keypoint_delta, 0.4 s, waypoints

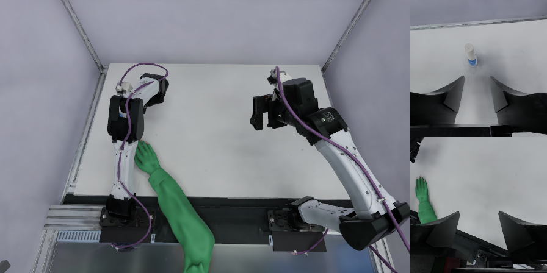R 188 658 446, -32 65 69, 94 13 31, 88. L -344 875 627, -89 44 8, 10 2 100, 56. Camera 933, -1 87 49, 100 1 0

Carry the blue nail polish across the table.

R500500500 L503501505490485492494484501
